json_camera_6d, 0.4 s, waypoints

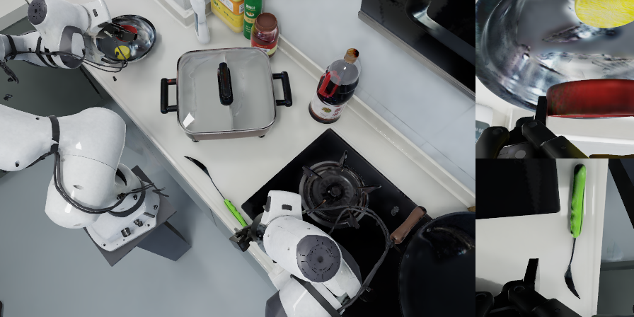R 34 154 810, -26 2 97, -79 56 -22, 87. L -388 -443 1131, 35 -20 92, -84 -50 21, 75. Camera 979, 0 -36 -93
{"right": {"position": [0.034, 0.154, 0.810], "rotation": [0.551, 0.825, 0.127, -0.795, 0.565, -0.223], "gripper": 0.087}, "left": {"position": [-0.388, -0.443, 1.131], "rotation": [-0.417, 0.841, 0.345, -0.840, -0.501, 0.206], "gripper": 0.075}}

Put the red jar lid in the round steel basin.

{"right": {"position": [0.034, 0.154, 0.810], "rotation": [0.550, 0.826, 0.126, -0.795, 0.564, -0.225], "gripper": 0.088}, "left": {"position": [-0.388, -0.452, 1.146], "rotation": [-0.416, 0.839, 0.349, -0.840, -0.502, 0.206], "gripper": 0.035}}
